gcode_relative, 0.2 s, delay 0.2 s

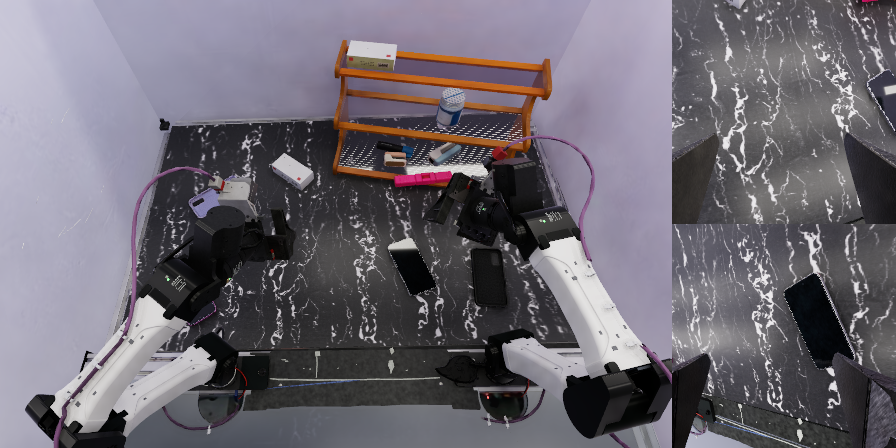R 257 -187 204, 61 37 -70, -13 -83 -55, 91. L 226 173 234, 82 -30 -48, -20 -95 24, 91. Camera -173 17 940, 51 3 -86, -1 -100 -4

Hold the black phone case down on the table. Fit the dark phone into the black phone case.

T1 G91 G1 X5.2 Y-34.6 Z-29.5 A-7.9 B9.9 C2.1 S90.7
T2 G91 G1 X-10.4 Y37.3 Z-28.8 A1.8 B2.0 C6.1 S91.4
